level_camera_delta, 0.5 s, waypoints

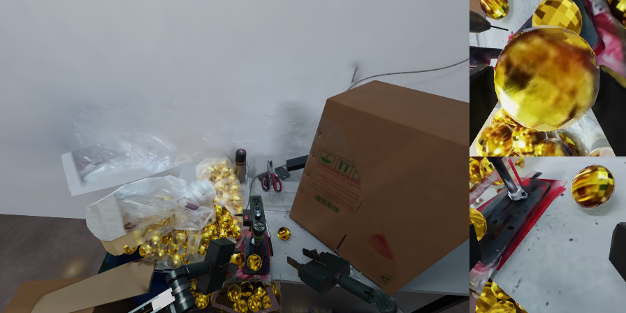R 242 789 352, -53 53 66, 84 25 48, 80. L 1 771 334, 54 71 45, -30 67 -68, 55. Base. Camera 891, 0 64 77, 100 0 0

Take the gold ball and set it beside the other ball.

R473478407492469532499 L586505441501515461488 B500500500
